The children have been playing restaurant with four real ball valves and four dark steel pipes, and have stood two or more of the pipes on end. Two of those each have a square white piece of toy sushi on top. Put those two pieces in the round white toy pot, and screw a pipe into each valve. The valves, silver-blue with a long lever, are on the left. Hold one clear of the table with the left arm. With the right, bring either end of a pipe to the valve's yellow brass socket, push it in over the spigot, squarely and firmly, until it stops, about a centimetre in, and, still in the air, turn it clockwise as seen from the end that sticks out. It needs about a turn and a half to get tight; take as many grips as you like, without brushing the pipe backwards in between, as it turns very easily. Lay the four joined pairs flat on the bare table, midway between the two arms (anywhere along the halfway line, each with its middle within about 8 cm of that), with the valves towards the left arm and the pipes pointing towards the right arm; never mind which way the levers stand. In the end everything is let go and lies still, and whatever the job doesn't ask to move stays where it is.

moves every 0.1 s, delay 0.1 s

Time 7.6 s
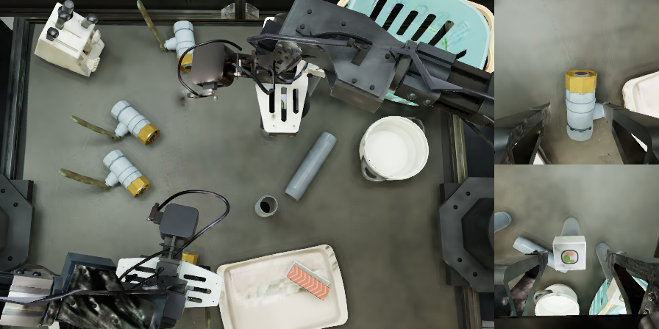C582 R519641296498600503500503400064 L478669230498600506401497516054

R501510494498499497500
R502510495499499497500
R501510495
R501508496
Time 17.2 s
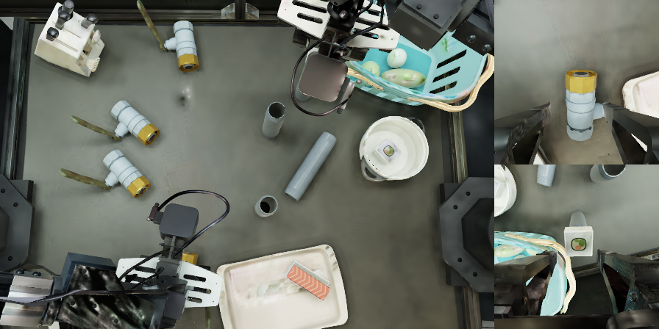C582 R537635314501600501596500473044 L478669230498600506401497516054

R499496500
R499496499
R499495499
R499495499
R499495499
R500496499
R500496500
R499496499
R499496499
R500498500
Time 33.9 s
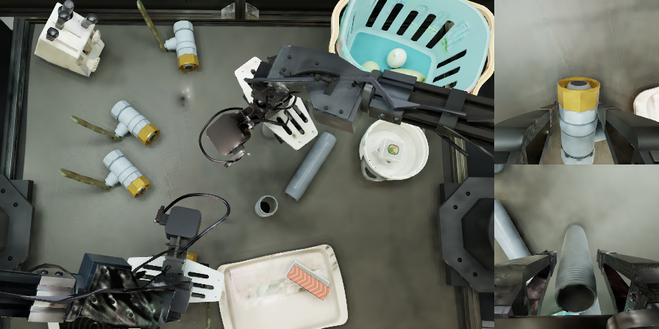C582 R520662294500600501562501422038 L479680230499600506401498515038

R500500500500500500468 L500500500500501500464
R500500500500500500468 L500500500500500500464
R500500500500500500468 L500500500500500500464
R500485500500497504490 L500481501500503499490
R500469500500495507490 L500463501500506498490
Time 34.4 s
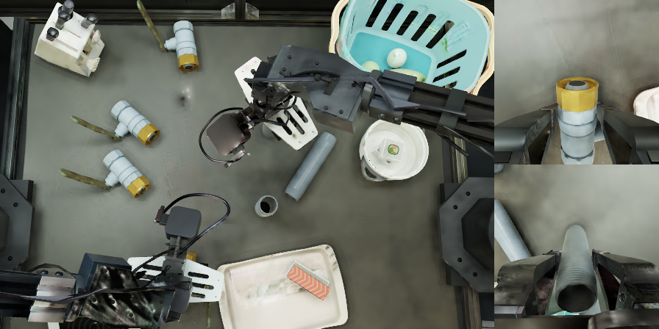C582 R520662294499600501562501422033 L478680230499600507401498515037

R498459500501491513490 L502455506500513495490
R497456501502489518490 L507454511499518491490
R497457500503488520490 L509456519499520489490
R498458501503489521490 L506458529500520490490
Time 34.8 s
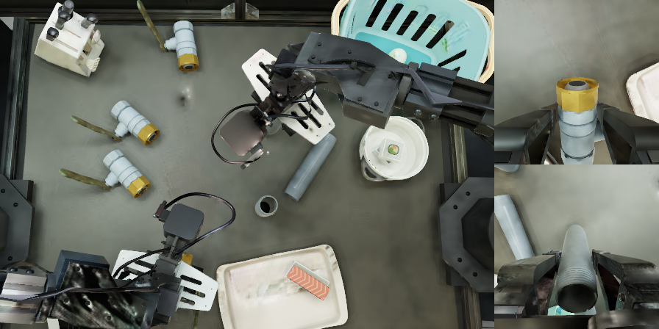C582 R521653293487599501570510430033 L478669232503600507406500533036

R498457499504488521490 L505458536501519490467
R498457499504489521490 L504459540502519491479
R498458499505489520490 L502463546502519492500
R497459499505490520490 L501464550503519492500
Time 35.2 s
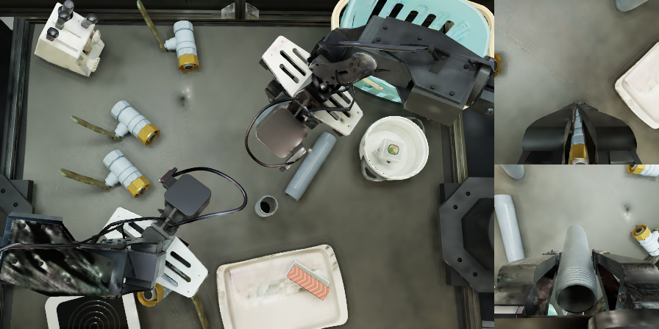C582 R521642293468595500576526440033 L479658242513599505417508555000

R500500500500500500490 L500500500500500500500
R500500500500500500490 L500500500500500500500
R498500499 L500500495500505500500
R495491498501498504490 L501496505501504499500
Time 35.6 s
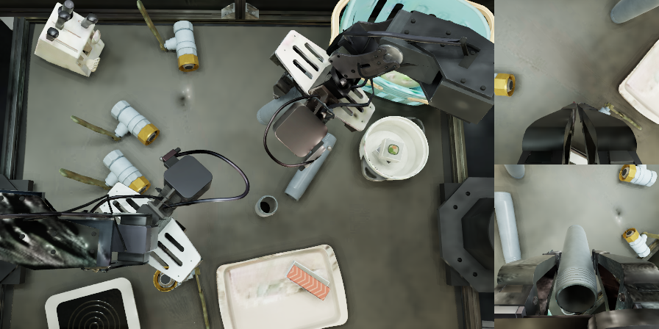C582 R523638294461592500577533445033 L479653249517598505425510565000

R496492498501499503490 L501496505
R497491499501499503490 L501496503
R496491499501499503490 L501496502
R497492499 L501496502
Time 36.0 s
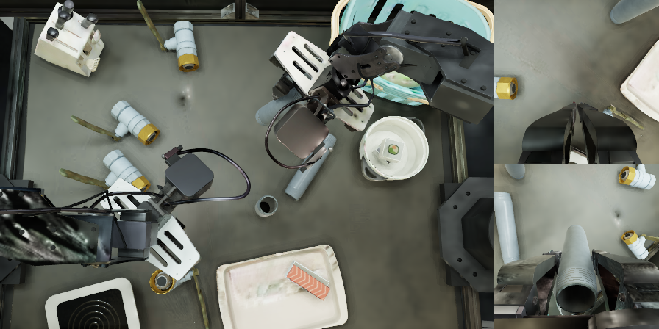C582 R522638293460592500577534446033 L479653250517598505426509566000

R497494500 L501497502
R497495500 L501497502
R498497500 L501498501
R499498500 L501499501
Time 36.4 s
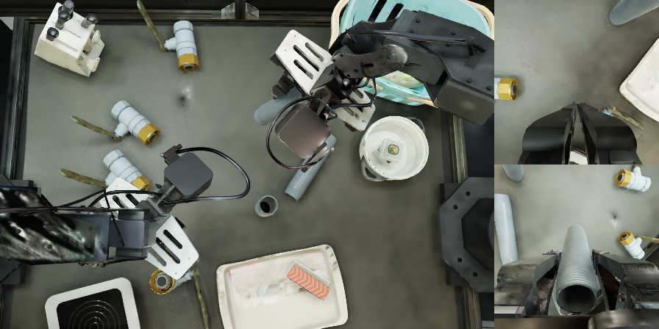C582 R522637293458591500577535447033 L479652250517598505426510566000

R498497500
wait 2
R499498500
L498498492504494499540
L495496485508488498540
L493495477510486497540
L491496474511487498530
